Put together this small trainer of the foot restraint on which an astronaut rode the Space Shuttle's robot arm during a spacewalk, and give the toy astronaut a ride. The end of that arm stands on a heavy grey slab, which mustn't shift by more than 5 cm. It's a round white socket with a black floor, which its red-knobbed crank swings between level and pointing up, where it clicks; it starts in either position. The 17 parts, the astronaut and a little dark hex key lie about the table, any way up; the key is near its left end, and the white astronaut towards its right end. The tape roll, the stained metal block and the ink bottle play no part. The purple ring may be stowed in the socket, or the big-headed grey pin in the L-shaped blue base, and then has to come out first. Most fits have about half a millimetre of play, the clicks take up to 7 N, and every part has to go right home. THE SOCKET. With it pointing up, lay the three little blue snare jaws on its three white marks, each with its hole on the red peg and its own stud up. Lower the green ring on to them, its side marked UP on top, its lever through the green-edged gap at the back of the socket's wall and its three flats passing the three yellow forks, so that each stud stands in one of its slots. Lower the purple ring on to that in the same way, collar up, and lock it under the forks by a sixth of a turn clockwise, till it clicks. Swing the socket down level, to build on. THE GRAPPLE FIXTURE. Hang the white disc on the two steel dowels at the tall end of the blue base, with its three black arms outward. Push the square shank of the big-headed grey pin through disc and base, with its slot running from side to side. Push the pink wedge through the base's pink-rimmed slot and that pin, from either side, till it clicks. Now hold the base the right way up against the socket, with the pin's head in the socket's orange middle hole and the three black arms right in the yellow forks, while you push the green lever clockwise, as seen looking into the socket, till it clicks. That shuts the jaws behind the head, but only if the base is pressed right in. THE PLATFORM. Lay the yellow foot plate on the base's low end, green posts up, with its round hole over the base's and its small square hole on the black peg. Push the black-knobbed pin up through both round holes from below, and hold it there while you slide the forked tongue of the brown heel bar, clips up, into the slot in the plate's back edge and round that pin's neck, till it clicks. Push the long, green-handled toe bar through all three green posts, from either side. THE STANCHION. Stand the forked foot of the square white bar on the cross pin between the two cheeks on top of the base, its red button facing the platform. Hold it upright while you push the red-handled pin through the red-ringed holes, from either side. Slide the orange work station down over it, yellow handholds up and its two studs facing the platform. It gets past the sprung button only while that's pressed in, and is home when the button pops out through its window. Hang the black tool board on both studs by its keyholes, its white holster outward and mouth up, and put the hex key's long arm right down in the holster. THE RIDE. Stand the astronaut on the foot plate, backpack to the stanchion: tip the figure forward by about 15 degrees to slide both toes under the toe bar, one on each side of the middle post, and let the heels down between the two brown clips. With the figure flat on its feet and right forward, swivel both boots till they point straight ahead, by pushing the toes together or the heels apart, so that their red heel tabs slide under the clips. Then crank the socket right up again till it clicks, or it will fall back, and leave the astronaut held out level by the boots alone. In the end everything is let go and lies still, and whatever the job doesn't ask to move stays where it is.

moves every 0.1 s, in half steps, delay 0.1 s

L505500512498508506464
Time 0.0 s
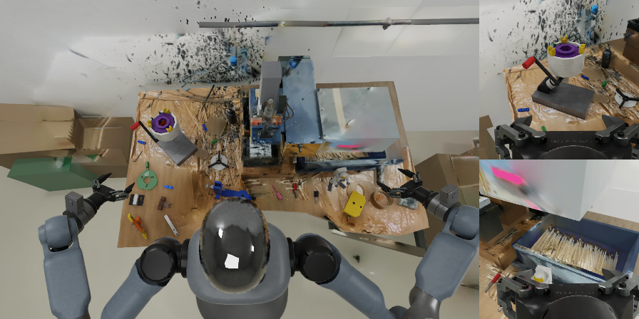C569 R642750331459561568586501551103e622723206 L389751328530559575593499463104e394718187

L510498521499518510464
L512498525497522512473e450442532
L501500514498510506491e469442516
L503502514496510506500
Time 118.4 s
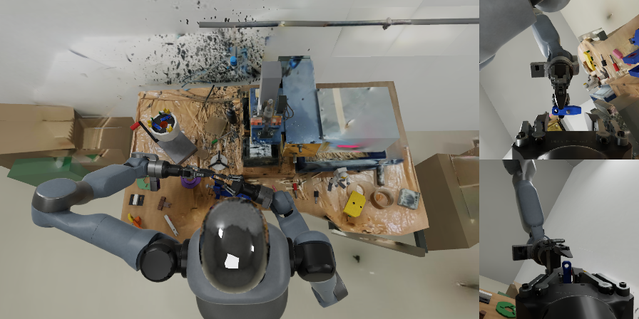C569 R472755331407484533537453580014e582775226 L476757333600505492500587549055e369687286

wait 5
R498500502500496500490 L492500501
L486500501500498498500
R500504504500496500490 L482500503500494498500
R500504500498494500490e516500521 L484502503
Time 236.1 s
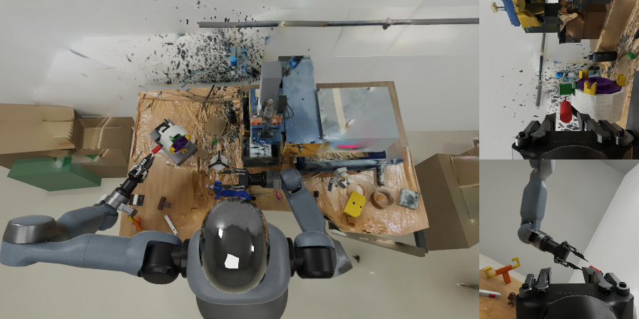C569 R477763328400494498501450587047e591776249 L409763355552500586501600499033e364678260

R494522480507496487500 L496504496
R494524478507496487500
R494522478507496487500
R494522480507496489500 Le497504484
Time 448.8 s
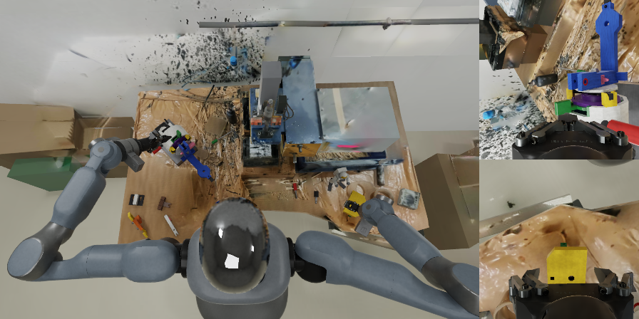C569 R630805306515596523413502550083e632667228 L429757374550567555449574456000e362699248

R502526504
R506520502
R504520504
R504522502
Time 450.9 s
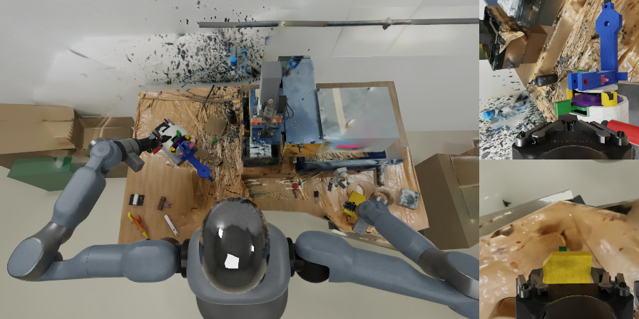C569 R632815308514596523413501550070e635673234 L429757374550567555449574456000e362699247

R502500500500500500485
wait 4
R498488500500502502490 L506500496502504502525
R494476500500504504490 L511498489506508502525
R492468507500506504490 L517496487506510500520
R491468509500504504490 L517498485504510500507
R493468511500504504490 L515498485506510502500
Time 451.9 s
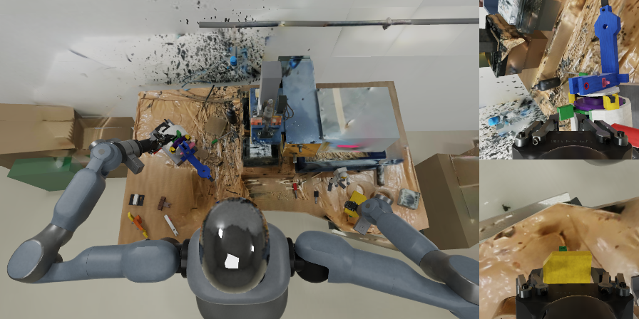C569 R631810308512597522415499553070e634671231 L432756372553565554445575463024e362700246

R493468509500506504490 L515500485506510502500
R495478508 L511502489504508500500
R488484507500506506490 L515500487504510500500
R483486507499512510490 L519498483506512500500
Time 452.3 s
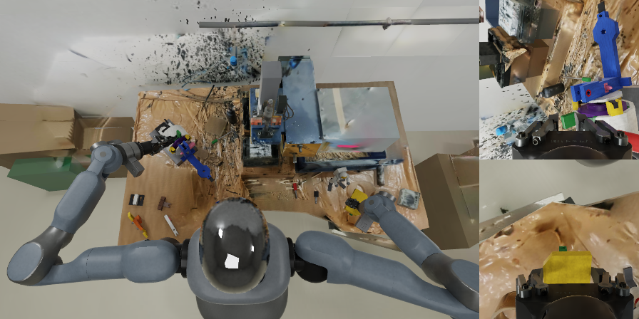C569 R629806308510597521417497556070e633669229 L434756370556564554443576469025e362700245

R483484511499514510490 L523498480508514499500
R483486511499512510490 L522498478510516501500
R489490509498508506490 L515500485506510502500
R489492509498508506490 L515500485504510500500
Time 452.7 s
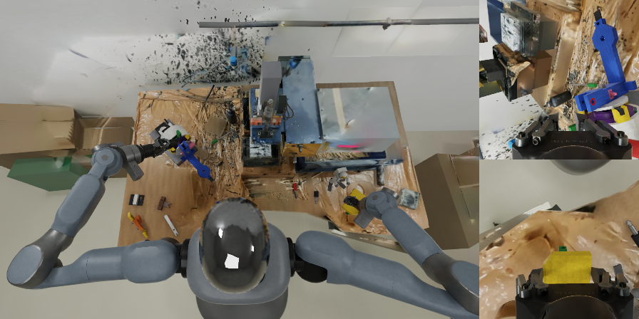C569 R626804309505598518423492563070e633670229 L438755367560561552440577479025e362700243

R479490510497510510490 L521498482506514500500
R475488510497512510490 L521498480508514499500
R477488510497512510490 L522498478508514501500
R485494507498508506490 L515500485504510502500
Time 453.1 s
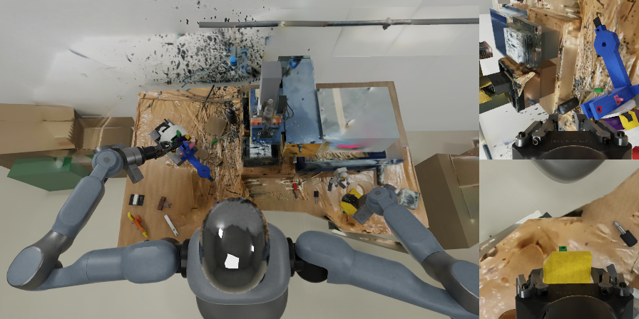C569 R621802309498599514430489570070e633671229 L442754363565558549438578491025e362701242

R485494507498508506490 L517498485506510500500
R474492506497510510490 L519496483508514499500
R473488508497512512490 L522498478508516499500
R473490508495512512490 L523496480508516501500
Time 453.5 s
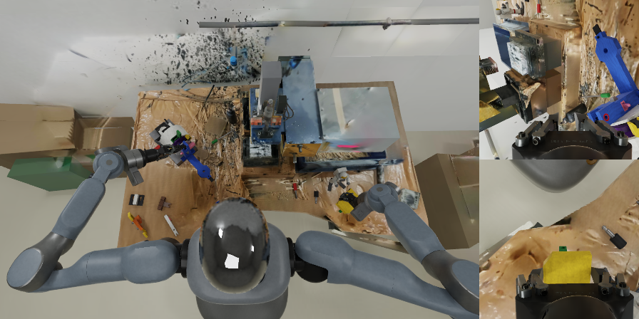C569 R617801310494599512435487575070e634671230 L445753360569556546438578499025e362701241

R485494507496506506490 L515498487506510500500
R483494507498506506490 L515496489506508500500
R474490504497510510490 L517496485508512501500
R470490506495510510490 L523494480508514501500e500488502
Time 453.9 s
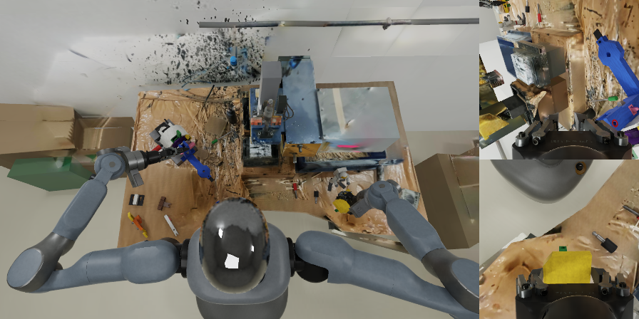C569 R613800310488599510441485579070e634672231 L449753357572554543438578508025e362701240

R473490508495510510490e503500516 L521494480508514499500e500486502
R479492508497508508490e503498512 L517500483506512500500
R482494501495508508490 L515500485504510500500
R474494502493508511490 L519496485506512502500
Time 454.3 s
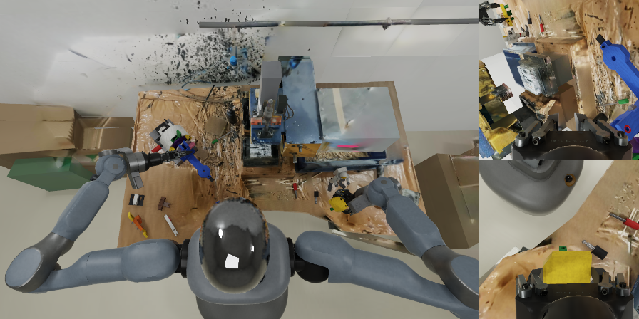C569 R608798310481598507448484584070e635673232 L452751354576551540439577518025e362699240

R472492504495508510490 L523496480508514501500
R472492504495508510490 L523496480508514499500
R476492502495508508490 L519496485506512500500
R476492502495508508490 L517496485506512502500
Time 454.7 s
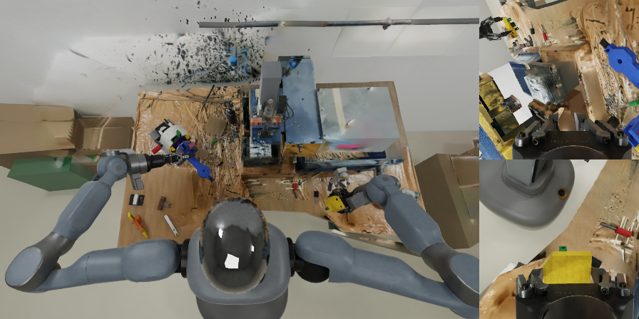C569 R601796310473596503455484588070e636674234 L456751350580550535441575529025e362699241

R472492502493508509490 L519496483508514501500
R472492502493508511490 L521494482508514499500
R470492502495508510490 L521496484508512499500
R474492502495508508490 L519496485508512501500
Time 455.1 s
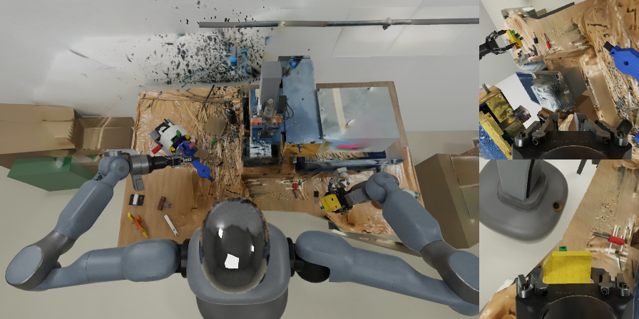C569 R596795310467594500462486591070e636676235 L460750347582548530443573538025e362699242

R472492502493506511490 L519496485506514502500
R470492502493506511490 L519494485508514499500
R472492502493506511490 L517494487508512499500
R472490502493506511490 L517496485506512500500
